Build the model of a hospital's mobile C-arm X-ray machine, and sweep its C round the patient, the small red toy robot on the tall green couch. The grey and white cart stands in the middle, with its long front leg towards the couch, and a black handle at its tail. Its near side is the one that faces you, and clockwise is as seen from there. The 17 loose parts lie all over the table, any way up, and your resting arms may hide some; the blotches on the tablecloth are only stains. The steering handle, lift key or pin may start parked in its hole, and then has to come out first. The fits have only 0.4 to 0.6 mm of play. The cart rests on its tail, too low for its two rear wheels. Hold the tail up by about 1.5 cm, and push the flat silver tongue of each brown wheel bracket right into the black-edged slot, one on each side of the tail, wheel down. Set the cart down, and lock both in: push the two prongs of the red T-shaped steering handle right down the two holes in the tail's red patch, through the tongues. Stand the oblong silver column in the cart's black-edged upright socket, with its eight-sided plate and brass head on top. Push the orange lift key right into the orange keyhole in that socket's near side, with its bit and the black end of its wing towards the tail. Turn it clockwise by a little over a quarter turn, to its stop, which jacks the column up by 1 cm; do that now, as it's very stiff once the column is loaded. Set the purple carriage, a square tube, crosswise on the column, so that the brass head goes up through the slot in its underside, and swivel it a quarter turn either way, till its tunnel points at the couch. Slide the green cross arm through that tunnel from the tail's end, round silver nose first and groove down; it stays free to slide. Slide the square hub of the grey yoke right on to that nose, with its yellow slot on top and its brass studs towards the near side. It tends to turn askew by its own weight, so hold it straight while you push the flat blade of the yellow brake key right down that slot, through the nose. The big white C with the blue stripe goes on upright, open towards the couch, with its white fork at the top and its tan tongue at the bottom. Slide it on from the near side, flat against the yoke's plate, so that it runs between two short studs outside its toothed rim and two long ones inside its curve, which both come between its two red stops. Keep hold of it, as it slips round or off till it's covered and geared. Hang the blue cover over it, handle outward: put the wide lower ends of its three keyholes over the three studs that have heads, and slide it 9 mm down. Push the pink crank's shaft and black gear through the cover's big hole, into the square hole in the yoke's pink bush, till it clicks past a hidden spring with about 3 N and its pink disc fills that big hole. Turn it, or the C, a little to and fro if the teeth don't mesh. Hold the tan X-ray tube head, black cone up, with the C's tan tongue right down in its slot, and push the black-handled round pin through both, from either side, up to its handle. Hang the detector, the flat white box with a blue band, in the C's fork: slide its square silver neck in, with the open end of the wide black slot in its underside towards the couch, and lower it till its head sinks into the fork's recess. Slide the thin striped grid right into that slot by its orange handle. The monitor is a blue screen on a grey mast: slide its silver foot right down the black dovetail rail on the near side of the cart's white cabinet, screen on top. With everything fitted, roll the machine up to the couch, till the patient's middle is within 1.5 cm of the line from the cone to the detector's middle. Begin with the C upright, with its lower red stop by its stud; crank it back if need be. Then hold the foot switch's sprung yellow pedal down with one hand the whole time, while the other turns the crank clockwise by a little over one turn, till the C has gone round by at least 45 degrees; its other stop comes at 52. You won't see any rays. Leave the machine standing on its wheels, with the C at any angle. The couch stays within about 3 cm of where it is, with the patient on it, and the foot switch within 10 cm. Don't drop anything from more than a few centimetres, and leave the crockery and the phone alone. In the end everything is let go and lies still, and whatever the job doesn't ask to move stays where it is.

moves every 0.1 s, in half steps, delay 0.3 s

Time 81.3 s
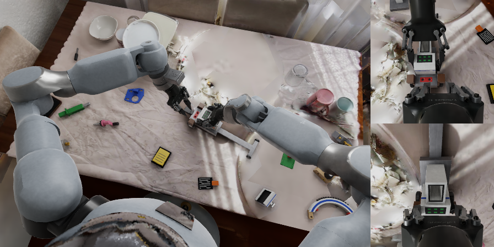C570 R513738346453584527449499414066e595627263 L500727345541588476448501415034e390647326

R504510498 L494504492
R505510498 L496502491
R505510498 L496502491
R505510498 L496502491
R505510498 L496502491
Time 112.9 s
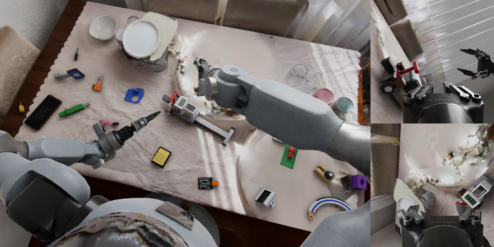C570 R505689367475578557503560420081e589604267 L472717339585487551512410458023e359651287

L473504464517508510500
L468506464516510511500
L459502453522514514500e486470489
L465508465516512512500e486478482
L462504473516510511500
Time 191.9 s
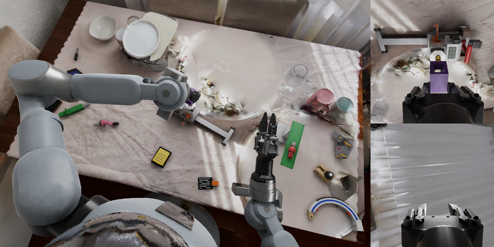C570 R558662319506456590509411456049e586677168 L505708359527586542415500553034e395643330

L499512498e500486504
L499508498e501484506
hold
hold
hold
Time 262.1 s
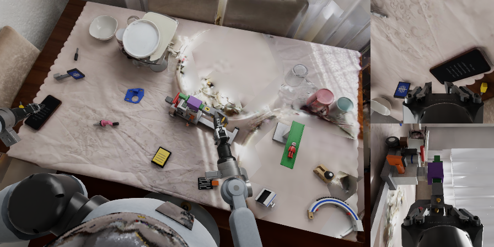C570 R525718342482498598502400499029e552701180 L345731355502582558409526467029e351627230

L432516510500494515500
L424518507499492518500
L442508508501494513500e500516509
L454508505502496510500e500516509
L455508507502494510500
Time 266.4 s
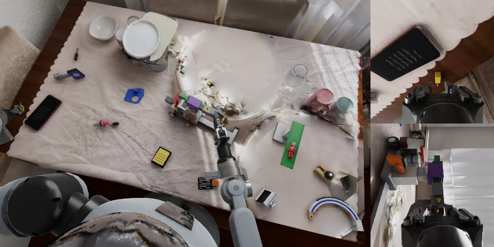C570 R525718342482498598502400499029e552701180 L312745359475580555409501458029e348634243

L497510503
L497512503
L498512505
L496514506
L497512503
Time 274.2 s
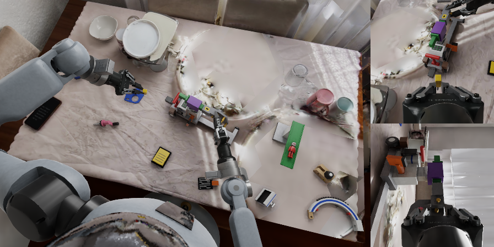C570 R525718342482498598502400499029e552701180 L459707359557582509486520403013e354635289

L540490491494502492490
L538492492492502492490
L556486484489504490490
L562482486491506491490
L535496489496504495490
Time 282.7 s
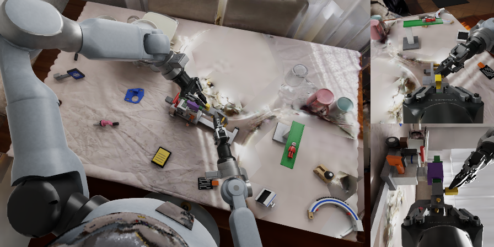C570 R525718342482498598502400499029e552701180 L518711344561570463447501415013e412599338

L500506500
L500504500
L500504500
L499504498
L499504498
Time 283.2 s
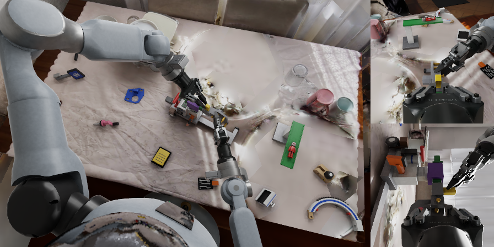C570 R525718342482498598502400499029e551701180 L518712345561570463447501415013e413600338

L500504500
L500504500
L499504498
R500500500500500500516 L499504498500500500516
R500500500500500500516 L500504500500500500516
R500500500500500500513 L499504498500500500513
R504512498
R504512498
R504510498
R504508498
R504508498 L496496502
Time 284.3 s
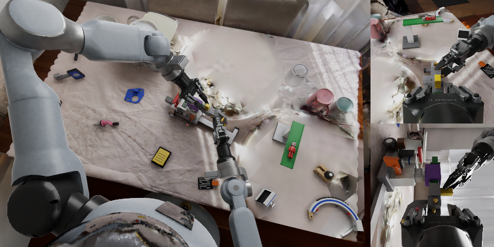C570 R525717342482497598503400497043e551701180 L518713345561570463447501415027e412600338

R504508498 L495494502
R504508498 L486484508
R504508498 L479476512
R502506499 L473468519
R502504499 L471464517
R502504495 L474472516
R503504492 L483482512
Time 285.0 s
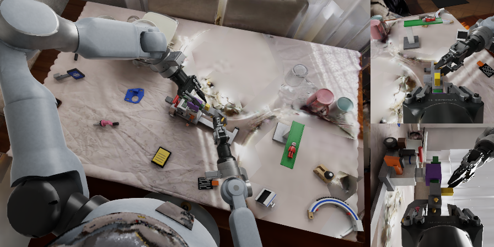C570 R525717342482497598502400498043e552701180 L514708347561570463447501415027e409598337

R505502476 L491492504
R506500464 L495496504
R520500447497502503500
R531498438497504508500
R524496456498504505500
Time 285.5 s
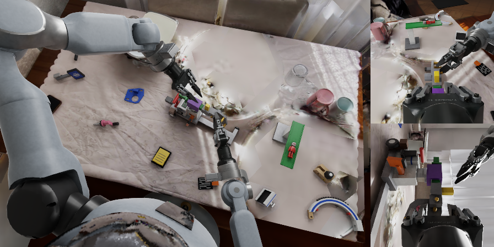C570 R525718338481498598502400498043e553700176 L511704349561570463447501415027e405596335

R529496463494504507500
R545488458494508511500
R552490450492508512500
R551492453491508515500
R559492456491510515500
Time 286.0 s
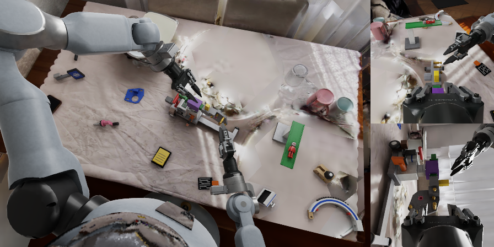C570 R534717326486500599510400502043e555694165 L511704349561570463447501415027e405596335

R561492455490510517500
R539494469494506511500
R539496469495506509500
R549500463491508515500
R561502455489510516500
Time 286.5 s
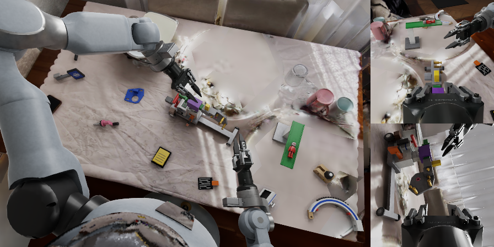C570 R547715316493506600523403508043e558686154 L511704349561570463447501415027e405596335

R540498471493506510500
R539500469493506510500
R551500462491508515500
R561504455489510516500
R540500471493506510500
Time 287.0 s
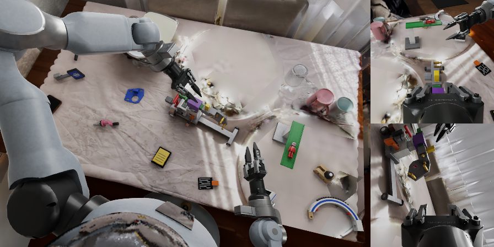C570 R558715308499512599536408512043e560679146 L511704349561570463447501415027e405596335

R539502469493506510500
R551504462491508515500
R561508455489510516500
R539504469493506510500
R539504469493506510500
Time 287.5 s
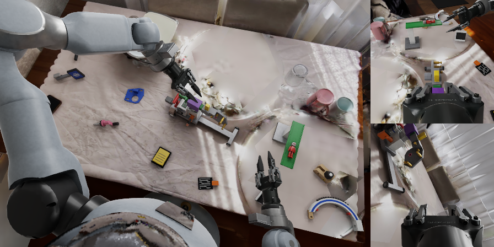C570 R571717299504520598550415516043e562671140 L511704349561570463447501415027e405596335

R549504463491508515500
R561506455491510515500
R539504469493506510500
R541508469493506510500
R553508461491508515500
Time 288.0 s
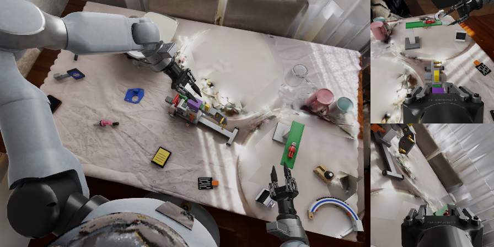C570 R584718290508527596562423517043e563663135 L511704349561570463447501415027e405596335

R563512454489510516500
R543506470493506510500
R543508470493506510500
R551510462491508515500
R563512454489510516500
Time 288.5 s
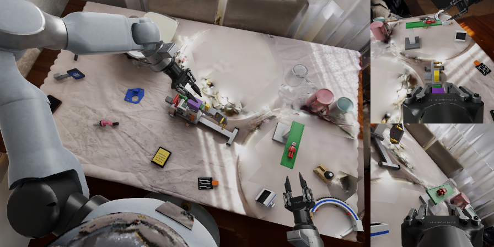C570 R595720281511535593571432517043e564656132 L511704349561570463447501415027e405596335

R543508468493506510500
R545508469492506508494
R551512462491508515494
R566512455489512516495
R544510467491508510500
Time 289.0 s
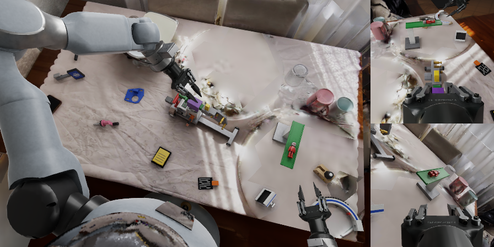C570 R606722273511542590581443517042e565652130 L511704349561570463447501415027e405596335

R544510467493506510500
R553514461491508515500
R567514453489512514500
R545508469492508508500
R543510470493506510500
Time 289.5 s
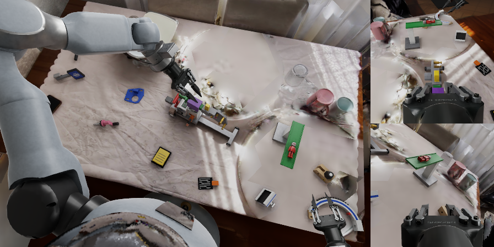C570 R619725264512550586589456514037e567649130 L511704349561570463447501415027e405596335

R551516462491508515500
R567516455489510516500
R546508471493508510500
R549508472495508509500
R552514464493508514500
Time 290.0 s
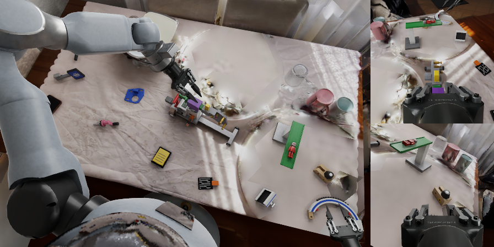C570 R630729255510559580594469511037e570647131 L511704349561570463447501415027e405596335

R568518456489510516500
R549510472493508510500
R547512473495508509500
R550520465493508514500
R559524461491510515500
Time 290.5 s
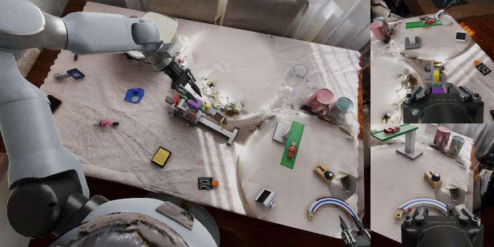C570 R643732246509565576598479505037e576646134 L511704349561570463447501415027e405596335

R544516472493508510500
R535516476492506508500
R530516478495504509500
R530514480497504508500
R525512482496504506500
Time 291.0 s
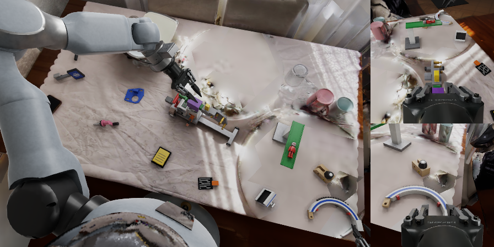C570 R653737239507570571600490500037e582646138 L511704349561570463447501415027e405596335

R518508487495504504500
R516506491
R508504494
R508504494499502503500e511492506
R508504494e515490509
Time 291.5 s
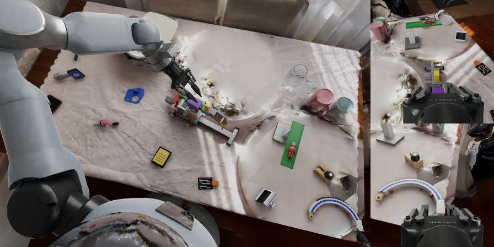C570 R658739235505572569600495497037e586645141 L511704349561570463447501415027e405596335

R511506491497500503500
R510510489
R509504496499502503500
hold
hold
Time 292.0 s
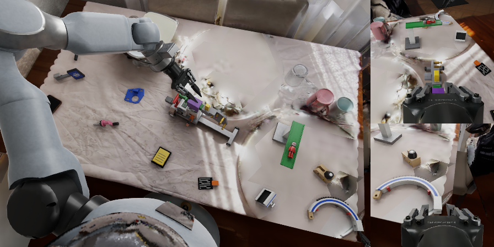C570 R660741233504573568600498496037e588644143 L511704349561570463447501415027e405596335

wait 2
R500504504
R499508507
R501506506
R501508506
R501510508
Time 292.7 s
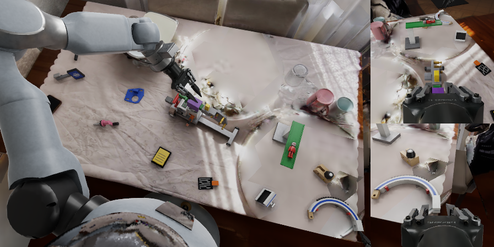C570 R660742234504573568600499496037e589644144 L510704349561570463447501415027e405596335

R501510508
R502510510
R502510510
R502510510
R502508510
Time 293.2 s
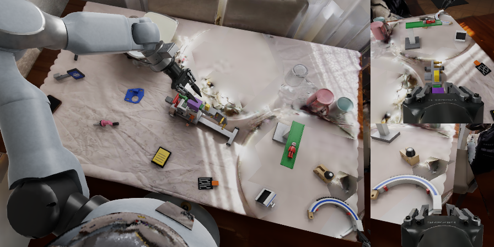C570 R660744236504574568600499496037e590645145 L511704349561570463447501415027e405596335

R502508510
R502510510
R502512510
R501510508
R501510506
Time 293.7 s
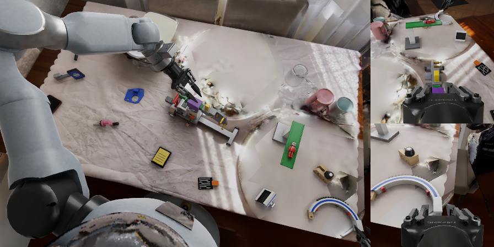C570 R660747238504573568600499495037e591647147 L511704349561570463447501415027e405596335

R501510508
R501512508
R501510508
R501510506
R501508506
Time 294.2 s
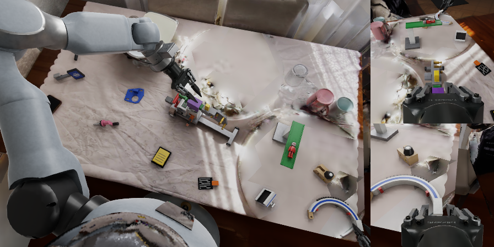C570 R661749240504573568600499496037e592649148 L510704349561570463447501415027e405596335

R502506504
hold
R501502497500500500463
R499502498500500500463
R499502498500500500475
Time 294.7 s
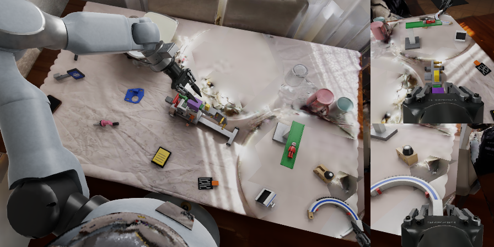C570 R661750242504573568600499496037e592650150 L510704349561570463447501415027e405596335

R498502501500500500481
R498502501500500500481
R498502501500500500481
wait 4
R499494498
R499488498
R496468502501498497490
R493448510502498495490
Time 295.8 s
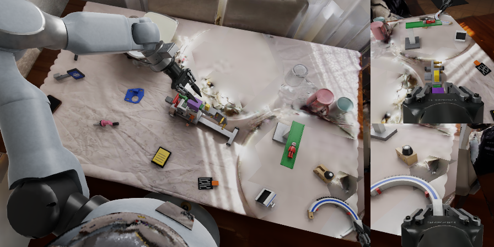C570 R661750242504573568600499496020e592649149 L510704349561570463447501415027e405596335

R476430520507494490490
R458420529510490487490
R440418538512488482490
R430416544512486477490
R419420549515484476490
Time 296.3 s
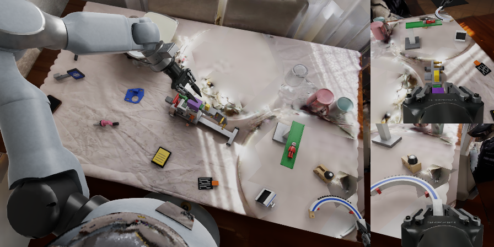C570 R656738244506571570600493499020e587645143 L510704349561570463447501415027e405596335

R417420555517484475490
R425438547514486478490
R435448542512486482490
R442456537511488484490
R462470523509492490490
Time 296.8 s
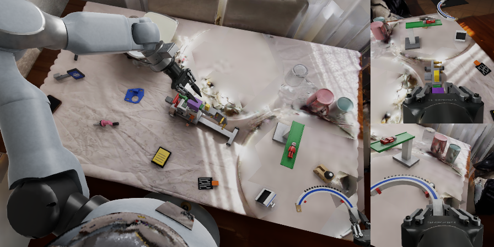C570 R638721255511561579595471509020e575645133 L510704349561570463447501415027e405596335

R460472524508492488490
R454468529510492483490
R438460538512488484490
R456476524507492490490
R458478523507492490490
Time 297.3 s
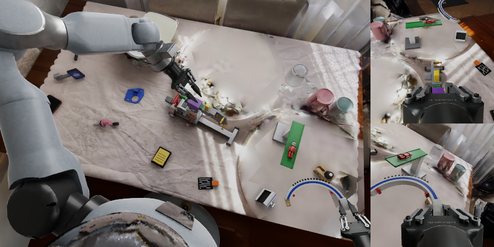C570 R627712262513553584590458514020e568646130 L510704349561570463447501415027e405596335

R449474529511490484490
R436470537512486482490e476514495
R456480524507492490490
R458476528509492490490
R451472533510490483490
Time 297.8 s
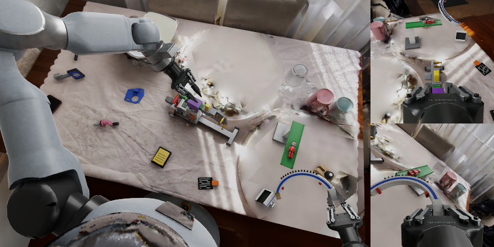C570 R616707269512546588583446517020e564647128 L510704349561570463447501415027e405596335

R435470540512488484490
R456478528509492490490
R455480527509490490490
R449474534512490482490
R435472540512488482490
